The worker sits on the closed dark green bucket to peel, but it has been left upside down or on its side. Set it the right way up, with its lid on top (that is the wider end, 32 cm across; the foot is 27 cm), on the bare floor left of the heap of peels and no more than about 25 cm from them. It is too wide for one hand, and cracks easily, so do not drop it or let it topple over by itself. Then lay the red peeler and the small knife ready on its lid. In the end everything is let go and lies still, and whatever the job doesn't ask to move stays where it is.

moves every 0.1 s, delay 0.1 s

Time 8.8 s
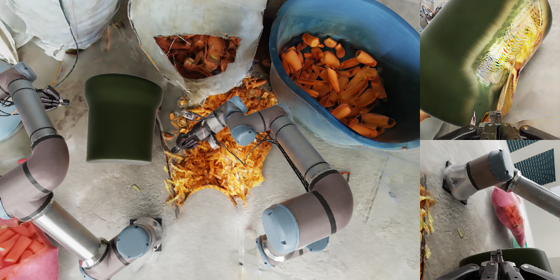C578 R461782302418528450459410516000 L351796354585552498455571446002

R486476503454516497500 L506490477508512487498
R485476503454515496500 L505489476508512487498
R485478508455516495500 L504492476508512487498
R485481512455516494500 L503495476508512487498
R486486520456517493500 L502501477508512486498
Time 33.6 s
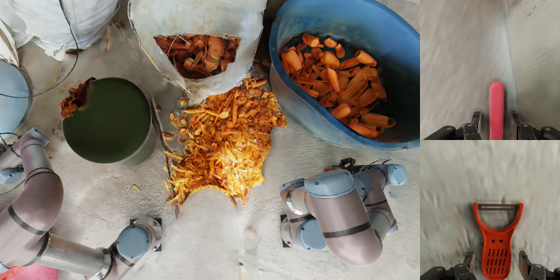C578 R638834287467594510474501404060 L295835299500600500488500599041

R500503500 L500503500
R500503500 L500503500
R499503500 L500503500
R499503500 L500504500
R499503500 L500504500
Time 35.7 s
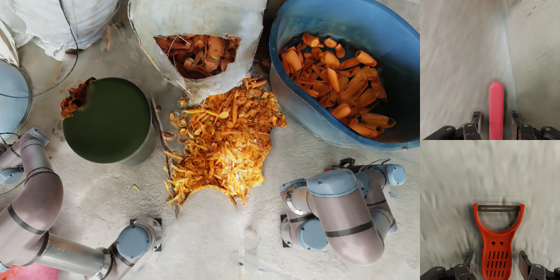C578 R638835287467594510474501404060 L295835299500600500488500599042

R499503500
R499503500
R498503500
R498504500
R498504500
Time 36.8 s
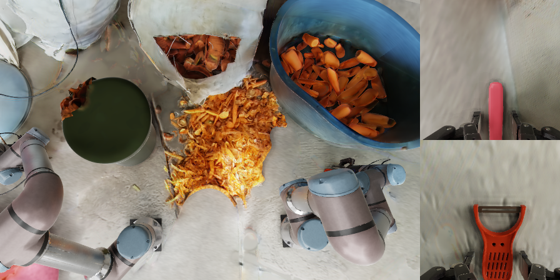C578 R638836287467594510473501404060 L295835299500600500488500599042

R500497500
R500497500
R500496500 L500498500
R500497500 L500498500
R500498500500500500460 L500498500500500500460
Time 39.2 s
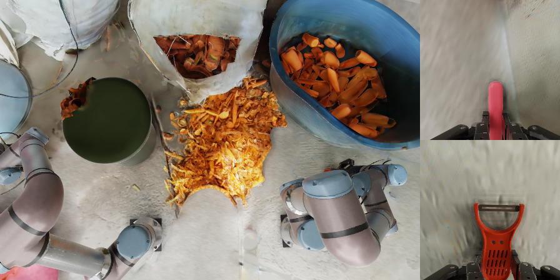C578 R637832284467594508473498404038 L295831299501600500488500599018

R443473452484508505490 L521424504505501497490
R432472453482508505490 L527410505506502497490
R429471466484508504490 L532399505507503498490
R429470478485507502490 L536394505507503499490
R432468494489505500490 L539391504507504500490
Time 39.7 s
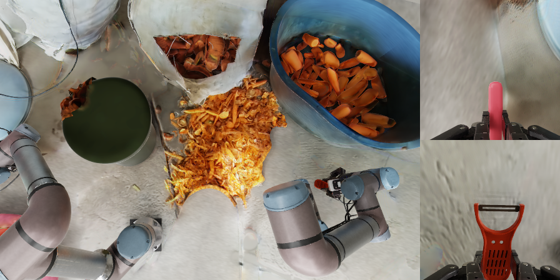C578 R619824272463593495466482408038 L302807301504600506489495599018

R435466506492504498490 L542390503507505501490
R436462519495502496490 L545391502507505502490
R436458530498501495490 L548392501506506503490
R430452538501500495490 L551395500506507505490
R424448543504499495490 L554398498505507505490
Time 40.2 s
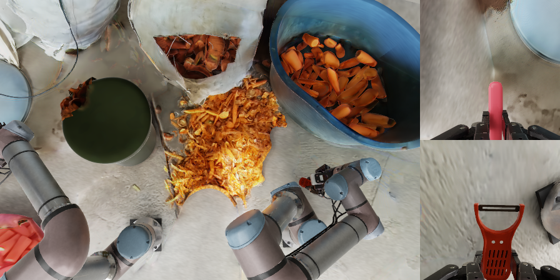C578 R601814275465593490462477410038 L313778302503599512494488599018

R417444544505499496490 L555405498505508506490
R412442543506498497490 L556412497504508506490
R408441538506498499490 L556422498503508506490
R404440533506498500490 L556430498502509505490
R402441526505498500490 L558440501501509505490
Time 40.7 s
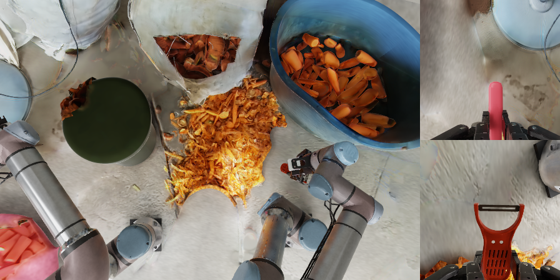C578 R575796289470595495463484409038 L331748302497599517503483599018

R400441521505499500490 L559447503500510504490
R399442516504500499490 L563457508499512504490
R398442513504501498490 L567465511498513503490
R398441515504503497490 L574478518496516502490
R399441517505505495490 L580488523494517501490
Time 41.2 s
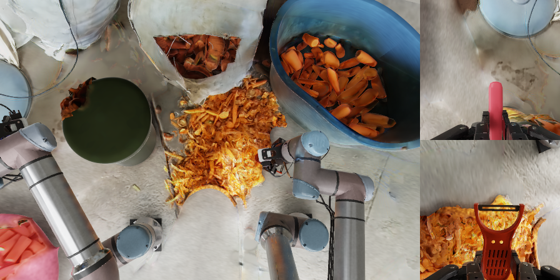C578 R548780295471596499463488408038 L348735304496599517514484598018

R401441523506506495490 L585502528492519500490
R402441528508508494490 L588512531491520500490
R402441529509508496490 L586522530490519499490
R401442529509507498490 L582529528490519499490
R399442519509506501490 L573532523491516499490
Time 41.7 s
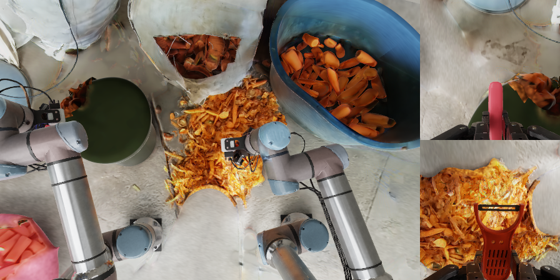C578 R519762302476597507457496410038 L373736312498600510533492594018

R398443509508505503490 L565533519491514499490
R406448494506503504490 L551531514493511499490
R414452483505502505490 L540528510494509499490
R430460474503501505490 L527523506496506499490
R443467470502501505490 L517519504498504500490
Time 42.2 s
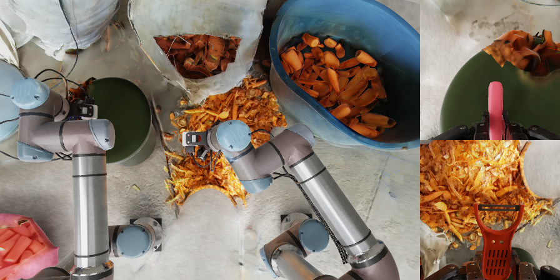C578 R491745304474595516453502412038 L391744318500600502546499589018

R462477475501501504490 L510513502
R476486483 L505508501
R487493490 L503504500
R494497495 L501502500
R497499498
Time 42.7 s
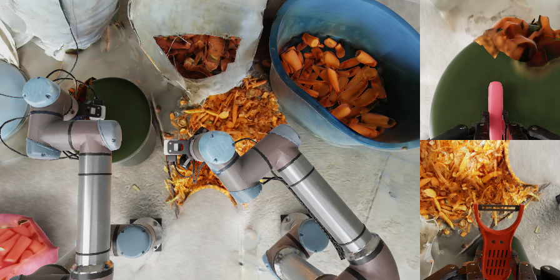C578 R479739297470594517452501412038 L394748319500600500548500588018

hold
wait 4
L500501500
L500502500
hold
L500502500
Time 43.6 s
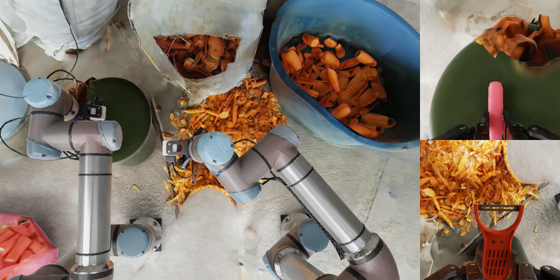C578 R479738297470594517452501412038 L394749319500600500548500588018

L500503500
L500503500
L500503500
L500503500
L500503500
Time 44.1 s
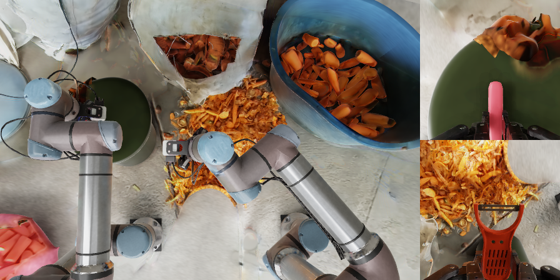C578 R479738297470594517452501412038 L394750319500600500548500588018

L500503500
L500503500
L500502500
L500503500
L500503500
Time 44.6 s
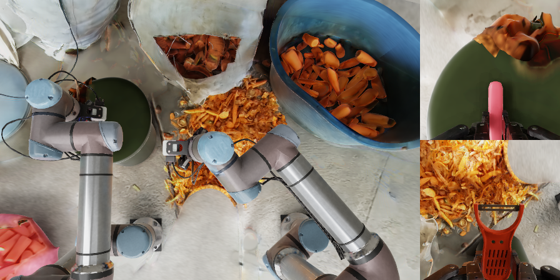C578 R479738297470594517452501412038 L394750319500600500548500588018

L500503500
L500503500
L500503500
L500503500
L500503500
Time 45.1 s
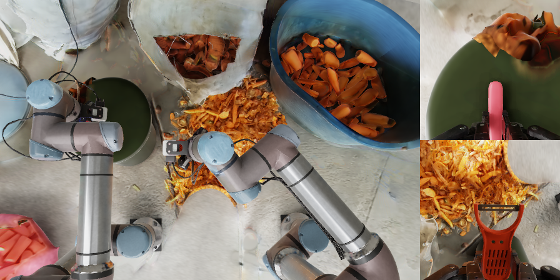C578 R479738297470594517452501412038 L394751319500600500548500588018

L500503500
L500502500
L500503500
L500500500
hold
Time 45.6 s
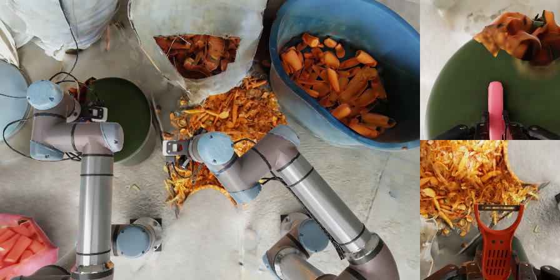C578 R479738297470594517452501412038 L394752319500600501548500588018

L500499500
hold
L500499500500500500524
L500499500500500500524
L500499500500500500524
L500499500500500500524
L500499500500500500523
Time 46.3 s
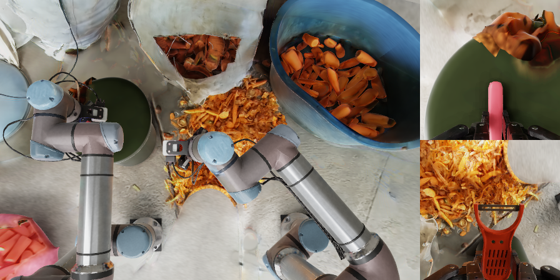C578 R479738297470594517452501412038 L394752319500600501548500588027

L500500500500500500506
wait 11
R488496508 L497489498500499500500
R477492516499500499490 L493479495501498500500
R458491527 L482465487502494500500
R442491536498499498490 L472454480503491500500
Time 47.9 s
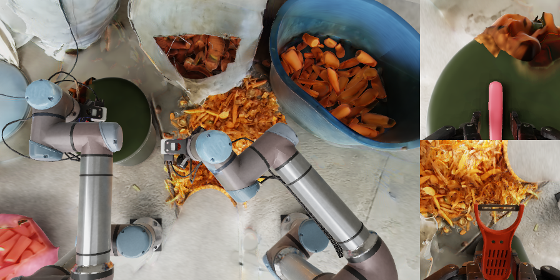C578 R476738298470594517452501412038 L393750318500600501547500588042

R426494544498499498490 L461454471503487500500
R413498549497499497490 L454457465503484500500
R405500553498499498490 L449469462501483500500
R400502555 L447480460500482499500
R399501555 L446488459499481499500
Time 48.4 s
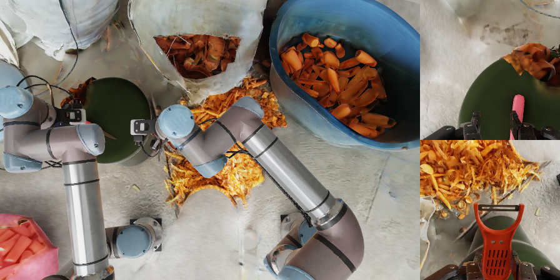C578 R454736311472595515453500412038 L382738310499600503536497593042

R399501554501501500490 L446492458498481499500
R401506553 L446493458499481499500
R403512551502501501490 L447493459499481500500
R412525546 L451495462499482500500
R420535541502501502490 L455495465499484500500
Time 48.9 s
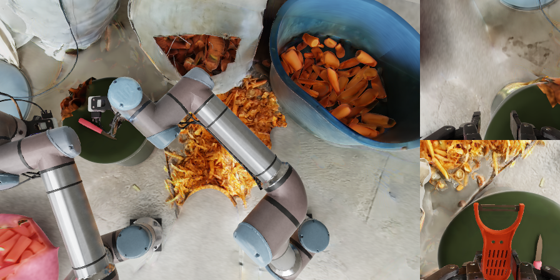C578 R424736327472595515453500412039 L366735298500600502517498599042

R437542532 L462496468499486500500
R451546525 L467495471499488499500
R468536517 L477496479499491499500
R481525511 L485497486499494500500
R490515506 L492498492499497500500
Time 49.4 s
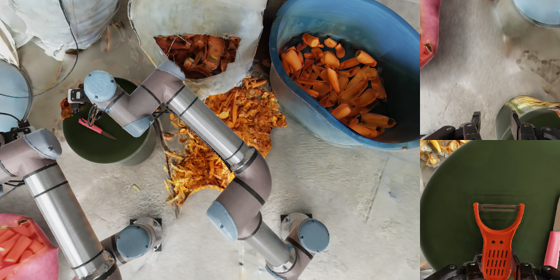C578 R406747336471594517452501412039 L355734289500600501503499600042

R495508504 L496499496
R498504502 L498500498
R499503501
R499502501
hold
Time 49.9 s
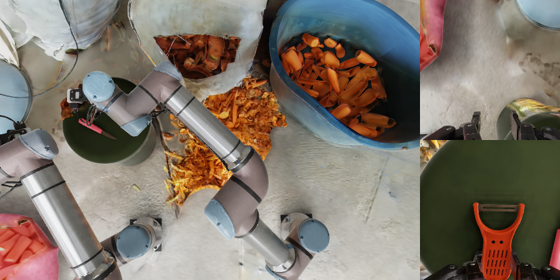C578 R404750338471594517452501412039 L353734287500600500501500600042

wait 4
R501502500
R501502500
R501503500
R500500500
hold
R500499500
R500498500
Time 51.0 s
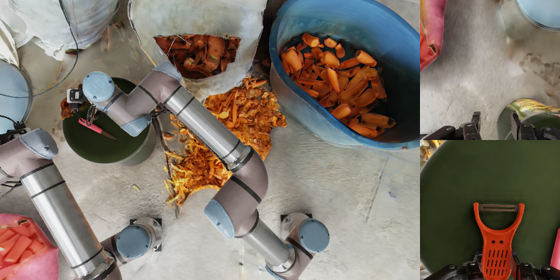C578 R404750338471594517452501412039 L353734287500600500501500600042

R501498499
R501498499
R501498499500500500522
R501498499500500500522
R501498499500500500522
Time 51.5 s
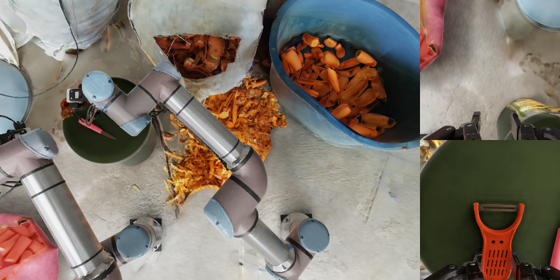C578 R404750338471594517452501412039 L353734288500600500501500600042

R501498499500500500522
R501498499500500500522
R501498499500500500507
R501497499
R501498500
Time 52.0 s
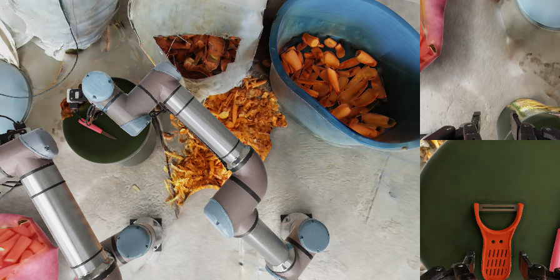C578 R404750338471594517452501412060 L353734288500600500501500600042

hold
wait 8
R504490496
R508479493
R519468484
R530457476
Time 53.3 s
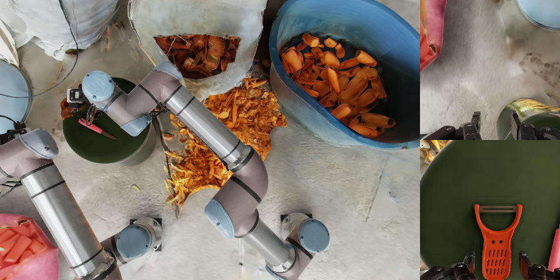C578 R405748337471594517452501412060 L353734288500600500501500600042

R544458466500499499500
R556463458499498499500
R565473452
R570483447498498499500
R576489443
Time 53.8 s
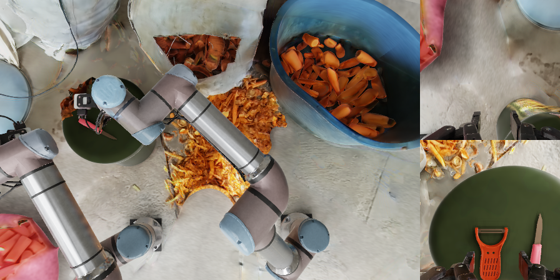C578 R418736327471594516453501412060 L353734288500600500501500600042

R579492440499498499500
R582493439
R583493438501498501500
R577496442
R571498447502499502500
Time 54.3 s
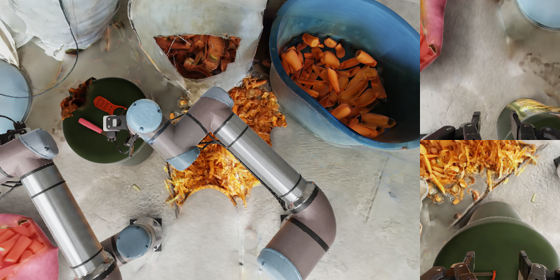C578 R442733310472595515455500411060 L353734288500600500501500600042

R560502454
R551504461
R536504472
R523503482
R513502490
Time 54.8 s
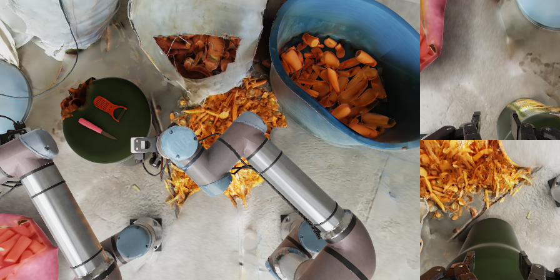C578 R459734297470594516455501411060 L353734287500600500501500600042

R506501495
R503500497
hold
hold
hold
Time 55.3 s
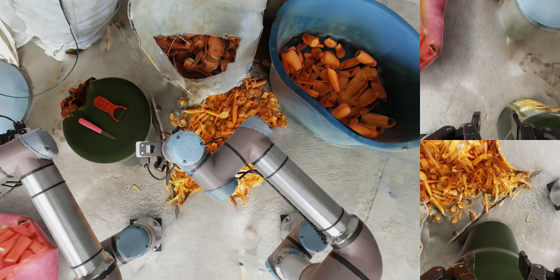C578 R462734295470594516455501411060 L353734287500600500501500600042

hold
hold
hold
hold
hold
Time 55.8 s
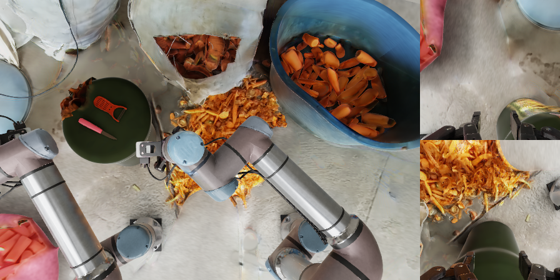C578 R462734295470594516455501411060 L353734287500600500501500600042

hold
hold
hold
hold
hold
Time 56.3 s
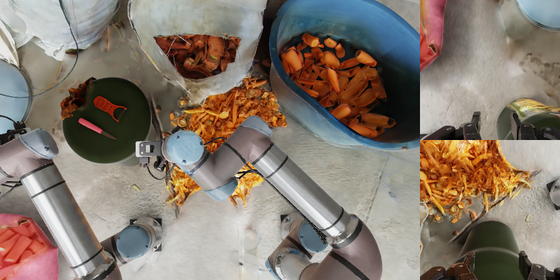C578 R461734295470594516455501411060 L353734287500600500501500600042

hold
hold
